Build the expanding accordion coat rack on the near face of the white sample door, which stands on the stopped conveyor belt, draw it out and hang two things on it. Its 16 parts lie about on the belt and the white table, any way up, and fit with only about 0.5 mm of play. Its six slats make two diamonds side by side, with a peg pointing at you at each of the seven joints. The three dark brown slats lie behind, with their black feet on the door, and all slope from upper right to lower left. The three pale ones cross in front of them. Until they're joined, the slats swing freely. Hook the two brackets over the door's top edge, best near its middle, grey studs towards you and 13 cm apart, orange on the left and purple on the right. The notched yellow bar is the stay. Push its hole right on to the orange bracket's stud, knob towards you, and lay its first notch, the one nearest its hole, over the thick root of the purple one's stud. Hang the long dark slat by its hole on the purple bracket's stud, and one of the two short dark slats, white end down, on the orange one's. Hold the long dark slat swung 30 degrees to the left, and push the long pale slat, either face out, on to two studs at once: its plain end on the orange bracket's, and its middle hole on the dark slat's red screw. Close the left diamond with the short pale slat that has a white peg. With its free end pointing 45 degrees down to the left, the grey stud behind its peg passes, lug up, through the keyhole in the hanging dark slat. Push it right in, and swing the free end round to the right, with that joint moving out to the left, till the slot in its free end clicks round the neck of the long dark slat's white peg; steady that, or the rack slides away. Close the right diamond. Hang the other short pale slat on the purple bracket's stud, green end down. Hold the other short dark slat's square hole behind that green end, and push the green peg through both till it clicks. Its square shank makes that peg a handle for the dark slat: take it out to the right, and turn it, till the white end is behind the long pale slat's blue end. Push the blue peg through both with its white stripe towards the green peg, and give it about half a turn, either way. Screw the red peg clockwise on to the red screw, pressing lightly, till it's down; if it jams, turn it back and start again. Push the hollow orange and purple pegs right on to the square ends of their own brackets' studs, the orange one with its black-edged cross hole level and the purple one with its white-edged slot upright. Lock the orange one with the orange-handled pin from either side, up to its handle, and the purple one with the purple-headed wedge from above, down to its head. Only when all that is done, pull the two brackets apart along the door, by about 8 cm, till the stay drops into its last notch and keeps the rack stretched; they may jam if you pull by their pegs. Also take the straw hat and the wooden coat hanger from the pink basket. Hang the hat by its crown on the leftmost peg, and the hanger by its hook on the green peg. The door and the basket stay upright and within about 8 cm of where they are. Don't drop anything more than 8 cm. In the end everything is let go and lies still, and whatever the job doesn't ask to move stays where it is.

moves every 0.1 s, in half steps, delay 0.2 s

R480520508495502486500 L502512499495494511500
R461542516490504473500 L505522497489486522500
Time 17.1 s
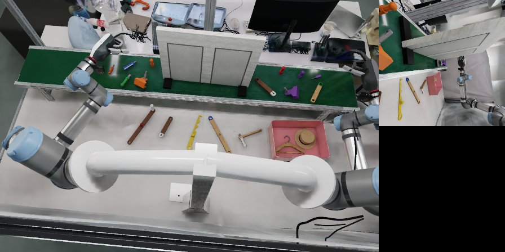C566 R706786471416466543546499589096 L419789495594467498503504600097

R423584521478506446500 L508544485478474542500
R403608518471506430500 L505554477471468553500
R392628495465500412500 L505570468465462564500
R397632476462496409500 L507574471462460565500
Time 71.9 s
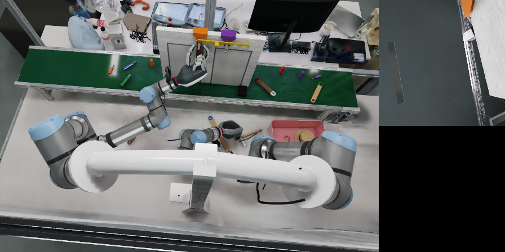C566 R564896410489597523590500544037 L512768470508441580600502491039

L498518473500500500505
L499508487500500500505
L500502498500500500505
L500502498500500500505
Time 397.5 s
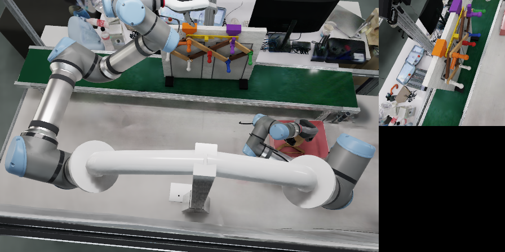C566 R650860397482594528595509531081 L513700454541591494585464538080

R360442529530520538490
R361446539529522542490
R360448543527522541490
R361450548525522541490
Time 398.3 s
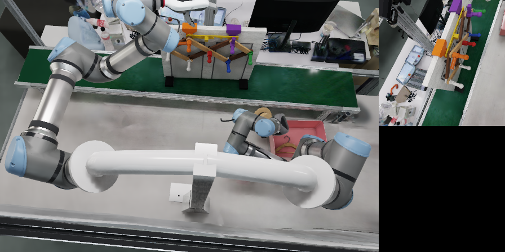C566 R600839412456561566587547515081 L513700454541591494585464538080

R361452552518520545490
R361452548516520547490
R359454543513520548490
R356456536511520550490
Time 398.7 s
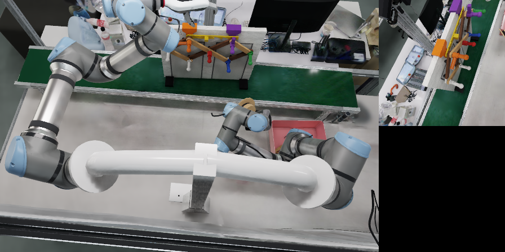C566 R576831421451540578572568511081 L513700454541591494585464538080

R353460533509522551490
R350464527507522551490
R349466522504524552490
R349468514502526554490
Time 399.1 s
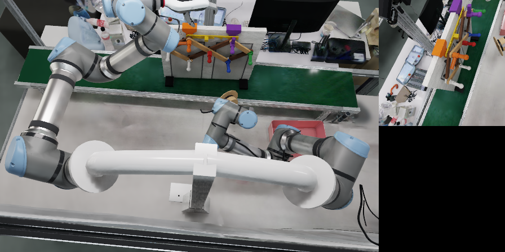C566 R550823427453519586549587507080 L513700454541591494585464538080

R347468512499528557490
R348466508497530557490
R350462508495530556490
R353448513491532555490
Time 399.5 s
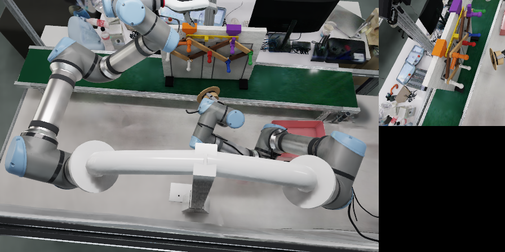C566 R523817430464504593517598503080 L513700454541591494585464538081

R358440518491532555490
R370422527492532552490
R380414531495530548490
R390398540496526544490
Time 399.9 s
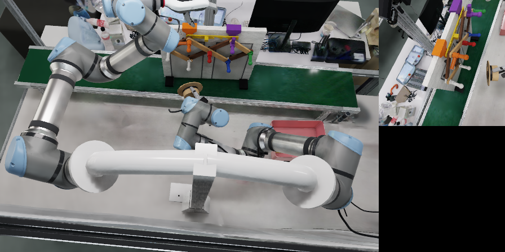C566 R498807433483499599483599498080 L513700454541591494585464538081

R395394545498524545490
R412406551497520538490
R428418555499516533490
R460452548498508518490
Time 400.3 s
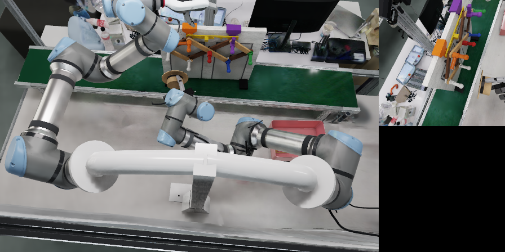C566 R479789441499499600457590501080 L513700454541591494585464538081

R481474539500504508490
R497496520
R498498508
hold
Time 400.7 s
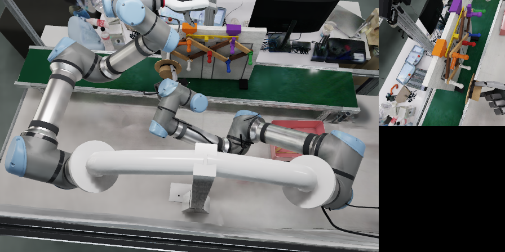C566 R474783448503499600450587502080 L513700454541591494585464538081

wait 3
R497500512
R495500521500500502490
R494500542
R496500552499498504490
R498500559
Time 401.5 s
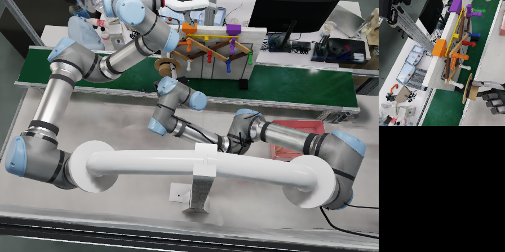C566 R473783452503500600449586502080 L513700454541591494585464538081

R499500557
R502508544
R501510531
R501512515
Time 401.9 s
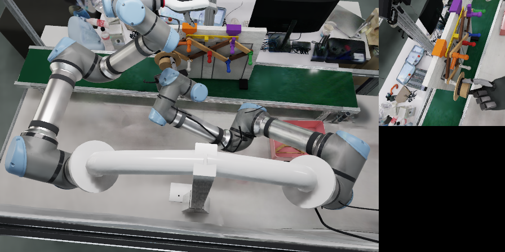C566 R473784462503500600448586501080 L513700454541591494585464538081

R502516509
R501512502
R502510500
R502506500
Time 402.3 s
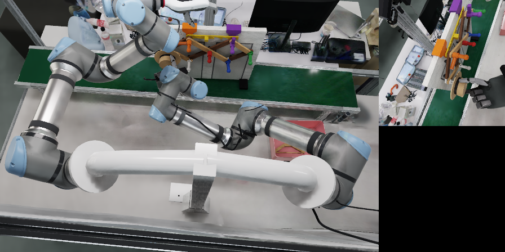C566 R473785464502500600448585501080 L513700454541591494585464538081

R502506500
R502504500
R502504500
hold
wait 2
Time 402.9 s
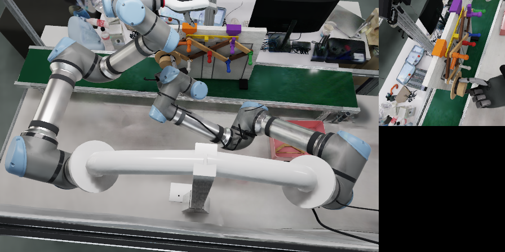C566 R473786464502500600448586501080 L513700454541591494585464538081

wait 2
R500500500500500500522
R500500500500500500522
R500500500500500500521
R500500500500500500506
hold
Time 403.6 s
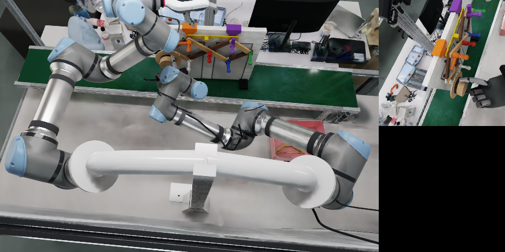C566 R473786464502500600448586501089 L513700454541591494585464538081

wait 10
R500500492
R500500484
R498502454
R497502434
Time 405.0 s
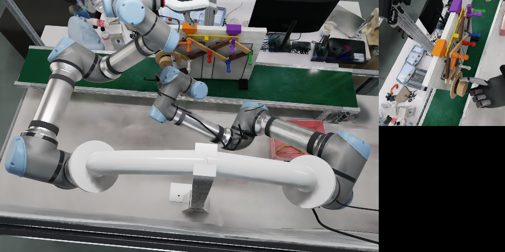C566 R473785462502500600448586501089 L513700454541591494585464538081

R496502429
R499500444
R499502469
R499502485
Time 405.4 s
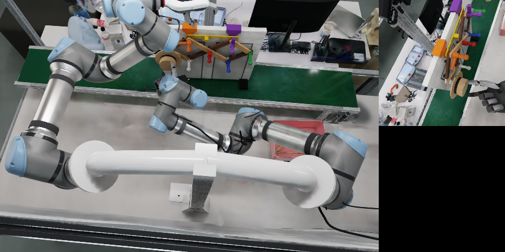C566 R473786452502500600448586501089 L513700454541591494585464538081

hold
hold
hold
R518516494500496492460
R537530490501490486460
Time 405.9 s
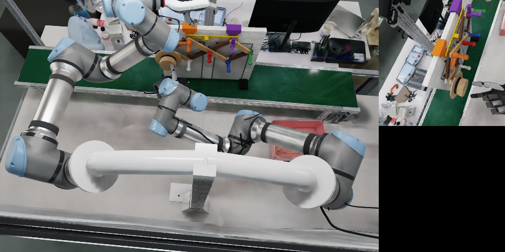C566 R473786450502500600448586501089 L513700454541591494585464538081

R579554477505476470468
R609564474506468464491
R635572468506462456500
R639566469506462458500
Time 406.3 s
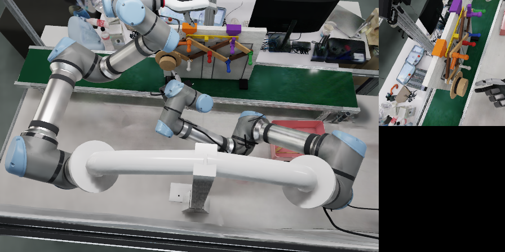C566 R484794446490498599462592498037 L513700454541591494585464538081

R641562467508462457500
R642560465508462457500
R640560463506464456500
R640560463504464456500
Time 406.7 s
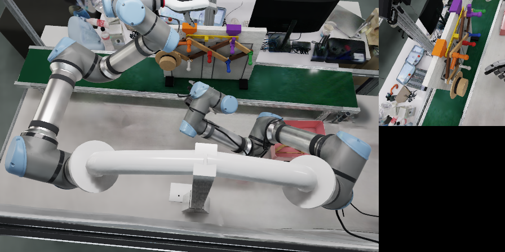C566 R509806440467500594488599496037 L513700454541591494585464538081

R639564461502462455500
R637564460503462453500
R637566460501462453500
R635568460501462453500
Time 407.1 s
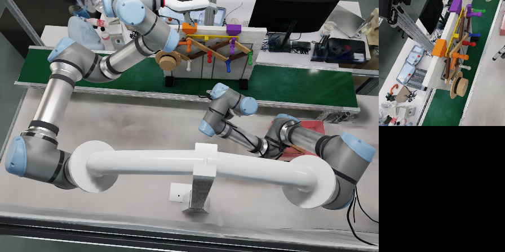C566 R534817433447511584517598498037 L513700454541591494585464538081

R636568462499462452500
R635568460499462452500
R639564461497464452500
R637564460496464454500
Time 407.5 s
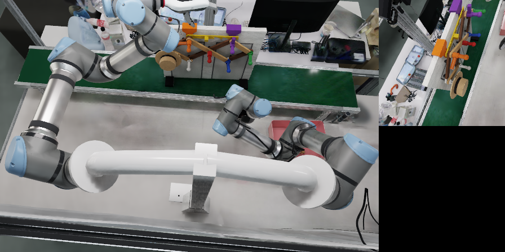C566 R558830426434529570545589506037 L513700454541591494585464538081

R639560461496466454500
R641560461496464454500
R643556461496466454500
R643556461496464456500
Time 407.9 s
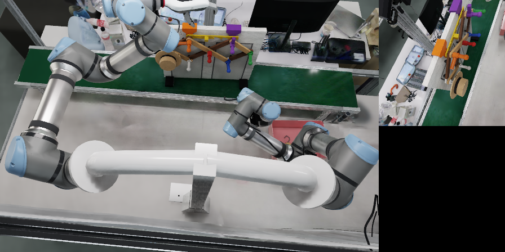C566 R582841418432550554567573516037 L513700454541591494585464538081

R641554461498466456500
R639558459496464456500
R637560460496464454500
R637564460496464454500
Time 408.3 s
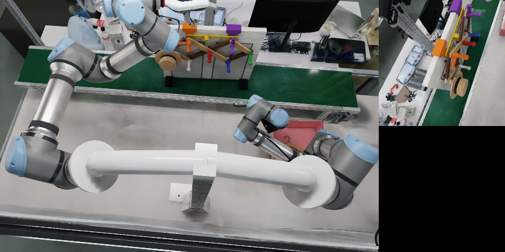C566 R608852411439569538579553531037 L513700454541591494585464538081

R633568459496462454500
R633572459494462454500
R627578458493460453500
R625584457493460453500
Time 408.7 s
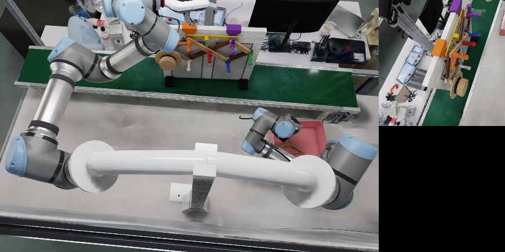C566 R633864404455586523582530549037 L513700454541591494585464538081

R620590454493458453500
R618594454491458453500
R610598452490458456500
R606600451489458458500
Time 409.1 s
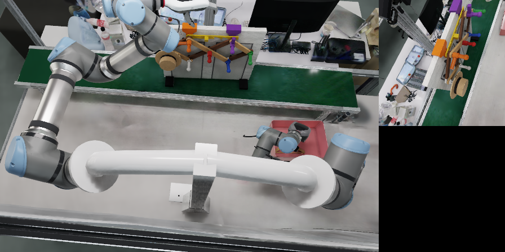C566 R655880396478597510572510568037 L513700454541591494585464538081

R582580458491468469500
R559558467493476478500
R526528486496490491500
R512512493497496495500
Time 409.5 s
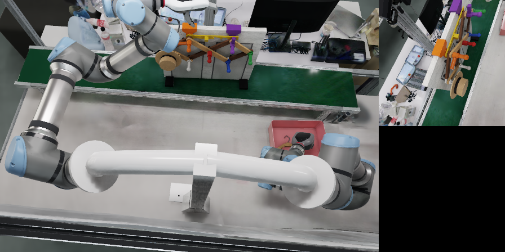C566 R670895388497600501557500582037 L513700454541591494585464538081

hold
hold
hold
hold
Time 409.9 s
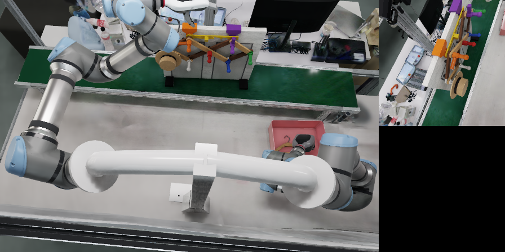C566 R672896387500600500556500583037 L513700454541591494585464538081

R491502512
R484504525502498500500
R474508539
R471514545
R478520534
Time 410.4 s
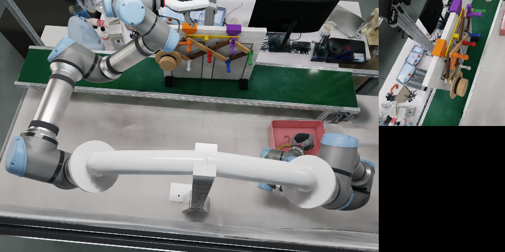C566 R670897390499600501555500583037 L513700454541591494585464538081

R488528518
R497524503
R498520501
R498510500
